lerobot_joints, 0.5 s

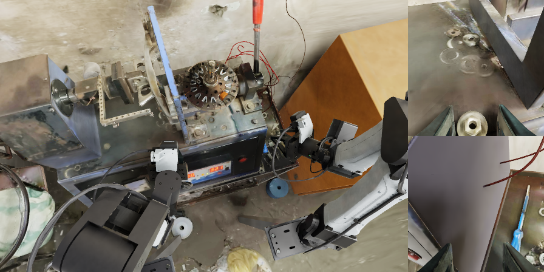R joints -35 118 21 32 -48 -37, 283 -274 249, 67 44 -60, 35 -90 -27, 41. L joints -38 114 14 73 -22 -10, 314 67 317, 88 -20 -42, -23 -97 -2, 37. Camera 122 17 1015, 28 -7 -96, -26 -97 0
{"right_j1.pos": -34.6, "right_j2.pos": 117.6, "right_j3.pos": 21.3, "right_j4.pos": 32.4, "right_j5.pos": -47.8, "right_j6.pos": -36.8, "right_grip.pos": 42, "left_j1.pos": -38.0, "left_j2.pos": 113.6, "left_j3.pos": 14.0, "left_j4.pos": 72.6, "left_j5.pos": -22.2, "left_j6.pos": -9.9, "left_grip.pos": 37}

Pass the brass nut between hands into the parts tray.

{"right_j1.pos": -34.6, "right_j2.pos": 117.6, "right_j3.pos": 21.3, "right_j4.pos": 32.4, "right_j5.pos": -47.8, "right_j6.pos": -36.8, "right_grip.pos": 42, "left_j1.pos": -38.1, "left_j2.pos": 114.1, "left_j3.pos": 13.6, "left_j4.pos": 72.6, "left_j5.pos": -22.4, "left_j6.pos": -9.7, "left_grip.pos": 18}
